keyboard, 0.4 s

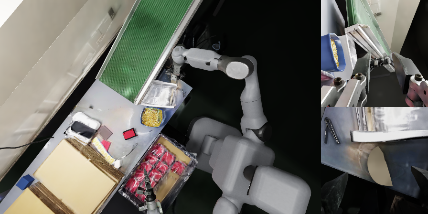R 102 1206 297, -3 97 -23, -99 1 16, 87. L -106 1062 -348, -21 -7 98, 18 -98 -3, 30. Camera 1322, 0 100 6, 100 0 0

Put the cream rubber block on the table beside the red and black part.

R> d3 f22 w14 i1 q2
